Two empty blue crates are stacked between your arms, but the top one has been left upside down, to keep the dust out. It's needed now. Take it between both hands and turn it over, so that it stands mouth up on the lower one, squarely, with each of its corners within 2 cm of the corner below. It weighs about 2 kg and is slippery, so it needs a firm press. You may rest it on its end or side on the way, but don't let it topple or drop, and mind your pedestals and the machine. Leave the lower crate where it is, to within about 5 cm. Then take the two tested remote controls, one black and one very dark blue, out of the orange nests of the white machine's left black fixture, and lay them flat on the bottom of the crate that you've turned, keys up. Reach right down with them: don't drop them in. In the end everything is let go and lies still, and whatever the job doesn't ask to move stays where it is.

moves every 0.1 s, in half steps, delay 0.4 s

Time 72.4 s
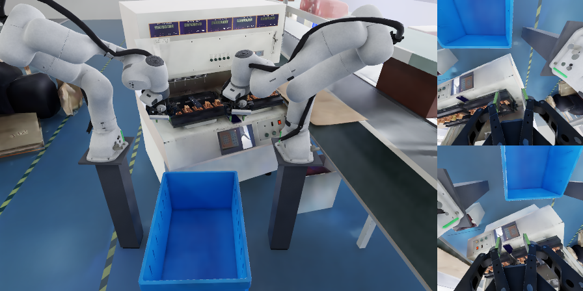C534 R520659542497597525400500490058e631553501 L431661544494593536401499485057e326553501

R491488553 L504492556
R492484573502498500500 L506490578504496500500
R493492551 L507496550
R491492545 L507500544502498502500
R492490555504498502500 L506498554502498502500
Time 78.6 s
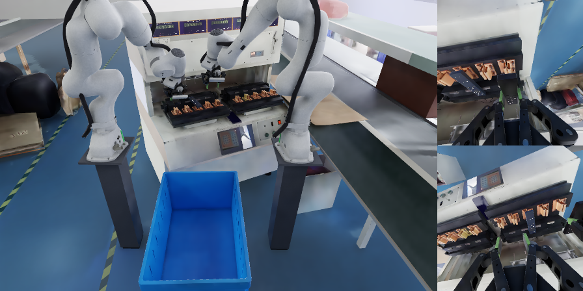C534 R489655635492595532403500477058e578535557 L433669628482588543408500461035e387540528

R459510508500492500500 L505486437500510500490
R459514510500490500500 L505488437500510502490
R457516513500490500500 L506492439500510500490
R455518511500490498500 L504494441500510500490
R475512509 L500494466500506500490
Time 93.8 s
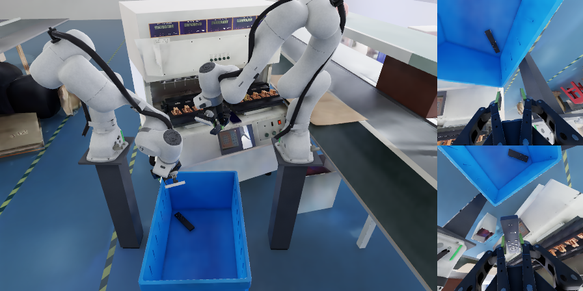C534 R499671544514595528411500545035e585537515 L434712498476588541414500449051e367567479

R496530462500514500490 L461472474500510498500
R495538468500512500490 L468476481500508500500
R496548462500516500490 L465474475500512500500
R494562460500516500490 L448466461500516500500e451474533
R495544470502510500490 L459476474500510498500
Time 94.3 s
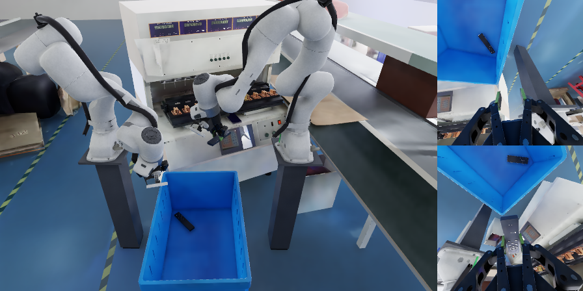C534 R498679531520595526420500560035e576539515 L422703490481588543408500460051e355559486

R495544474498510500490 L466480479500510500500
R494552477498510500490 L461476472498512502500
R495570472500510500490 L448470461500516500500
R496552478502506500490 L461478476500510498500
R496548482500506500490 L487492493
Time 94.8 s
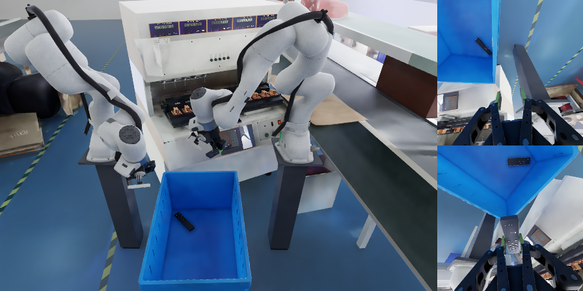C534 R497692522523594524429499570035e569548501 L411697482487588545404501471051e346553492

R494554485498508500490 L502498502
R497574486500508500490
R497556488
R497548486498502500490
R495554488
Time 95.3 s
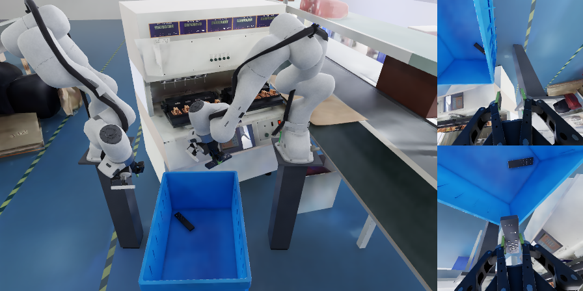C534 R497705517524595522435500576035e562557493 L403692477491588546402501479051e341549498

R495576492500504500490
R497558494
R497550490
R497556492498502500490
R496578496
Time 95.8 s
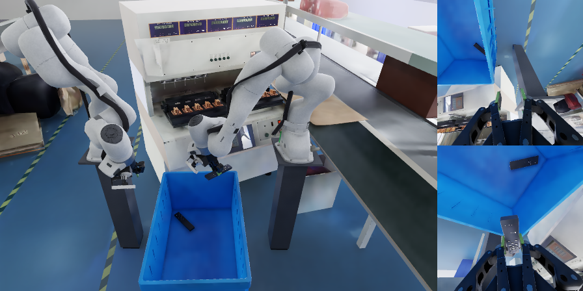C534 R497721514526594520438500578035e555568487 L403692477491588546402500479051e342549498

R496558498500502500490
R495548492
R497554494e494556481
R498578498e489580475
R498560500
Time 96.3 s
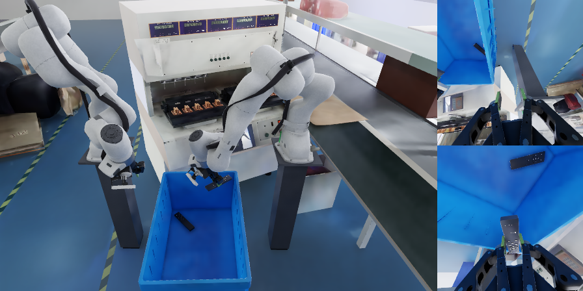C534 R497737513526594521439499580035e548582483 L403692477491588546402500479051e342549498

R497548494498502500490
R496552496
R496578502e495580488
R496560500e510570479
R497550494
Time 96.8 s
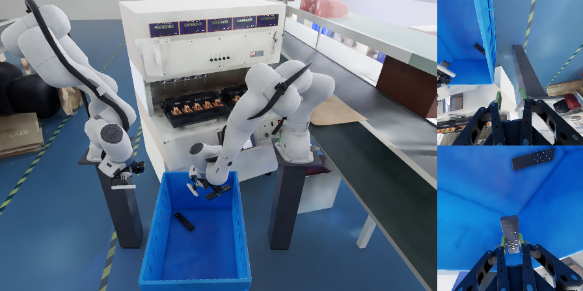C534 R497751512526594521440499580035e546595480 L403692477490589546402500479051e342549498

R497552494
R496574504
R494560505e506566497
R496552496e515562492
R497556492
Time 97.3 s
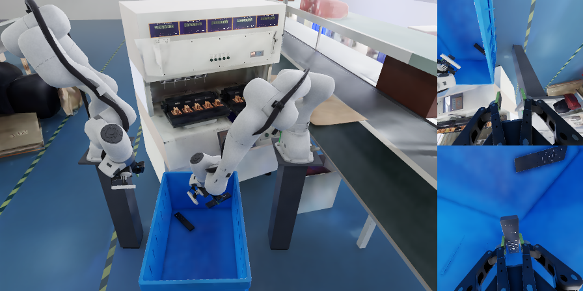C534 R497766510526595519441500581035e545610478 L403692477490588546402500479051e342549498

R500574500
R494554505
R492548499
R496550496
R502560502
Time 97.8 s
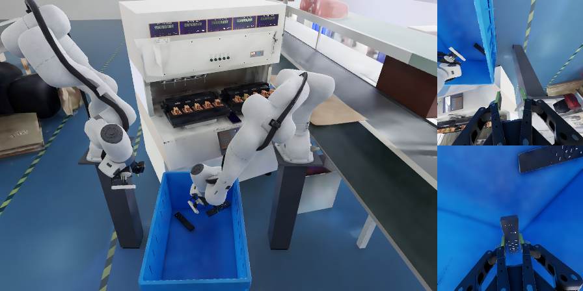C534 R497782511527594519441500581035e545625479 L403692477490588546402500479051e342549498

R498548504
R494530497
R496516498
R500518504
R500518502
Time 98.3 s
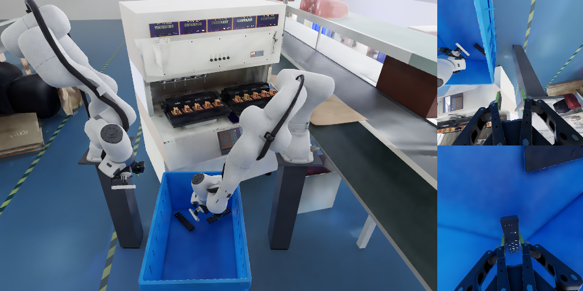C534 R497796511527594519441500581035e544638483 L403692477490588546402500479051e342549498

R498520500
R498518502
R498512500
R498512500
R500514500
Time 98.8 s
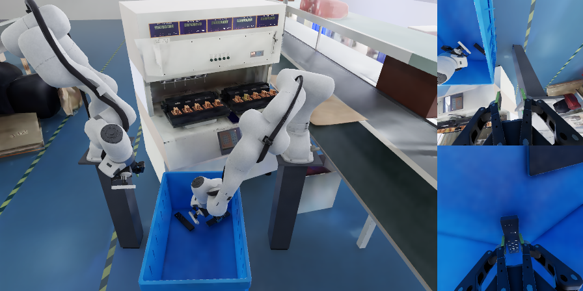C534 R496801511526595519441500581035e544643486 L403692477490588546402500479051e342549498

R500512502
R498506504
hold
hold
hold
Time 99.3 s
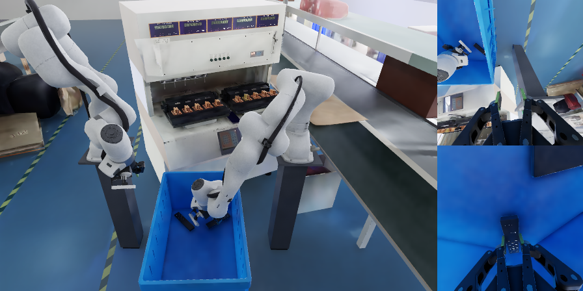C534 R497805511527595519441500581035e544646487 L403692477490588546402500479051e342549498

hold
R500502500502500500516
R500502500502500500516
R500502500500500500516
R500500502498500500509
hold
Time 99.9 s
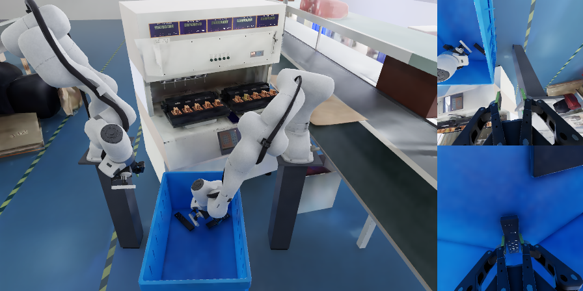C534 R496805511527595519441500581035e543646488 L403692477490588546402500479051e342549498

hold
hold
hold
hold
hold
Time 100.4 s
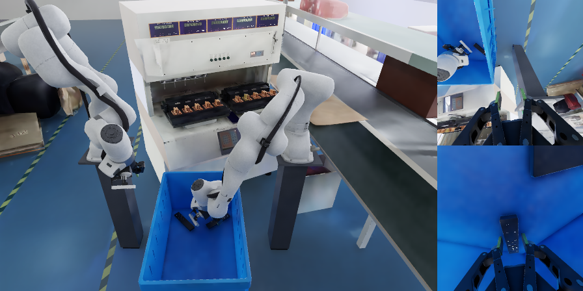C534 R496805511527595519441500581051e543646488 L403692477490588546402500479051e342549498

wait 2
R500492500
R500484500
R500444500
R500412500
R502386498
R504386500e521404456
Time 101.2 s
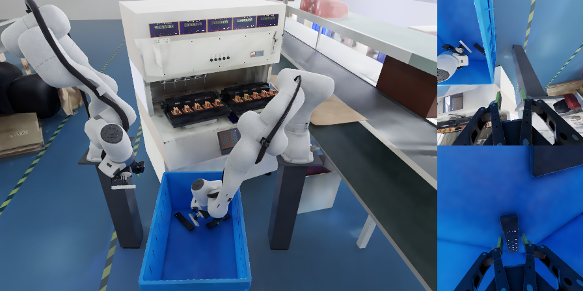C534 R496804511527595519441500581051e543644487 L403692477490588546402500479051e342549498

R506388503e532412458
R504386502
R504386500
R502386504
R500388504
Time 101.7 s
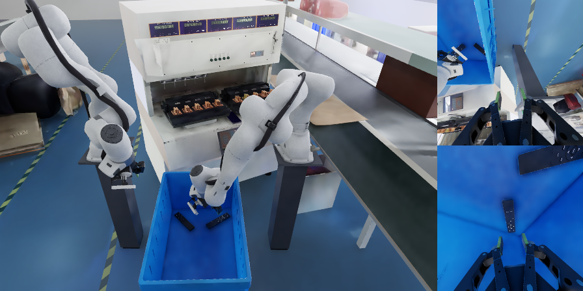C534 R496780511526595519441500581051e544623480 L403692477490588546402500479051e342549498

R502386500e545418487
R504386500e549422489
R506386501
R506386501
R504386502
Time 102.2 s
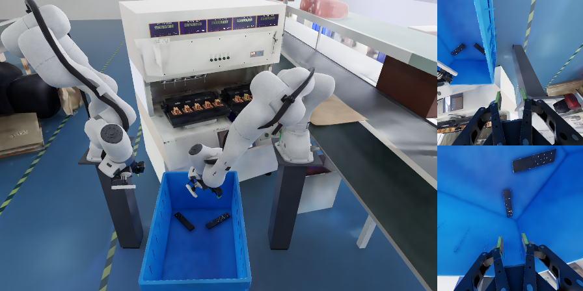C534 R496751511526595519441500581051e551599475 L403692477490588546402500479051e342549498

R510386501
R518388500
R514434501
R504480500
R496508504
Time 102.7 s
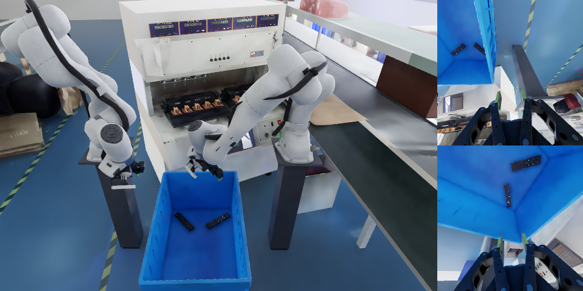C534 R497721511526595519441501581051e563579476 L403692477490588546402500479051e342549498

R494504501
R493498495
R496498496
hold
hold
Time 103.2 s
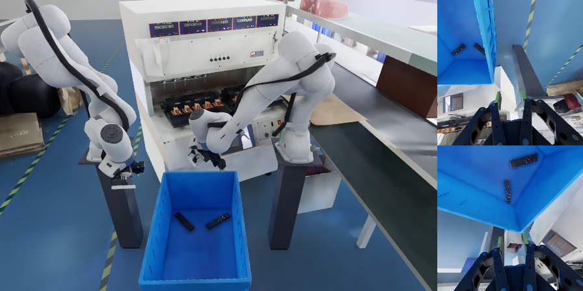C534 R499710511527594519441500580051e569570478 L403692477490588546402500479051e342549498

hold
hold
hold
hold
hold
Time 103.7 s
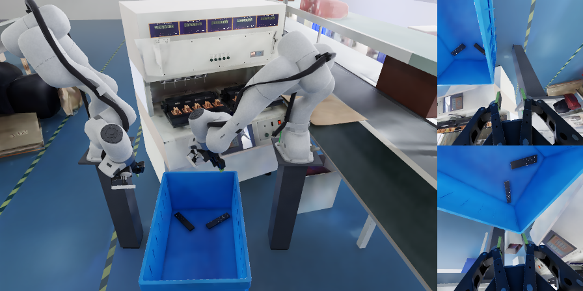C534 R499710511526595519441500581051e569570478 L403692477490588546402500479051e342549498

hold
hold
hold
hold
hold
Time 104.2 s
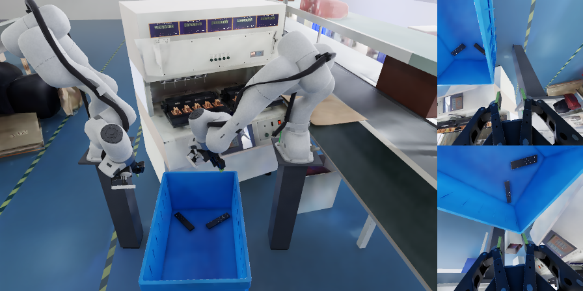C534 R499710511526595519441500581051e569570478 L403692477490588546402500479051e342549498

hold
hold
hold
hold
hold
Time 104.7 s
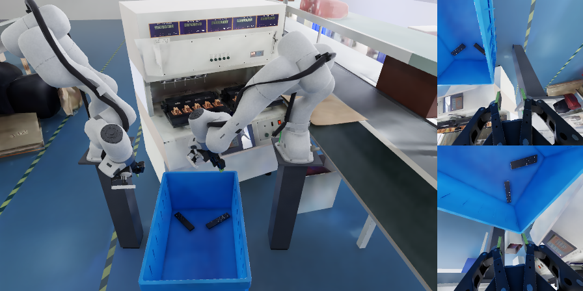C534 R499710511526595519441500581051e569570478 L403692477490588546402500479051e342549498

done
